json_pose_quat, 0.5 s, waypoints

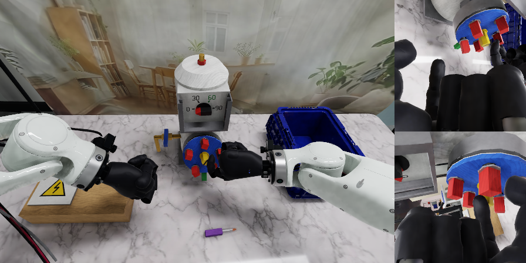R 489 -76 163, 61 28 -74, 4 -95 -32, 29, tips -18 -137 198, -6 -170 192, -30 -138 95, -13 -136 83, 2 -128 80. L 436 123 179, 72 1 -69, -26 -92 -30, 28, tips -34 149 186, -23 175 182, -29 139 86, -18 136 76, 1 130 70. Camera 166 -11 624, 68 0 -73, 0 -100 0
{"right": {"position": [0.489, -0.076, 0.163], "rotation": [0.161, -0.933, 0.035, -0.320], "gripper": 0.029, "thumb": [-0.018, -0.137, 0.198], "index": [-0.006, -0.170, 0.192], "middle": [-0.030, -0.138, 0.095], "ring": [-0.013, -0.136, 0.083], "little": [0.002, -0.128, 0.080]}, "left": {"position": [0.436, 0.123, 0.179], "rotation": [0.086, -0.901, 0.183, -0.384], "gripper": 0.028, "thumb": [-0.034, 0.149, 0.186], "index": [-0.023, 0.175, 0.182], "middle": [-0.029, 0.139, 0.086], "ring": [-0.018, 0.136, 0.076], "little": [0.001, 0.130, 0.070]}}

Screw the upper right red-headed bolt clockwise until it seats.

{"right": {"position": [0.497, -0.076, 0.159], "rotation": [0.164, -0.930, 0.037, -0.326], "gripper": 0.000, "thumb": [-0.011, -0.145, 0.194], "index": [-0.001, -0.160, 0.185]}, "left": {"gripper": 0.032, "thumb": [-0.033, 0.149, 0.186]}}
